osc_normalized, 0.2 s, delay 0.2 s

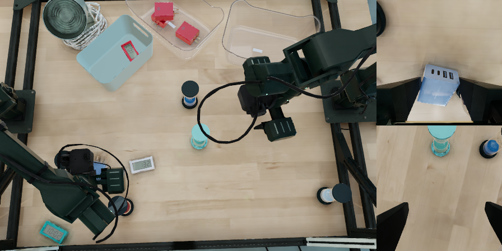R -69 -170 172, -7 33 -94, 97 23 1, 79. L -192 235 20, 31 1 -95, -2 100 0, 54. Camera -308 -4 909, 27 -2 -96, -4 -100 1

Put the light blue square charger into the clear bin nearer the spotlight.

[0.000, 0.000, 0.000, 0.000, 0.000, 0.000, -0.99, -0.008, -0.003, 0.070, 0.000, 0.000, 0.000, 0.69]
